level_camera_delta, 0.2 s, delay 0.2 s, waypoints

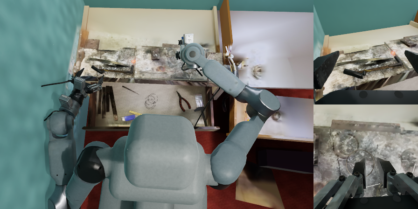R 150 1064 617, -5 88 48, 100 1 8, 21. L -287 949 460, 32 24 92, 94 0 -33, 101. Camera 1109, 1 95 30, 100 -1 0

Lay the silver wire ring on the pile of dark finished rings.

R501503505499501499499
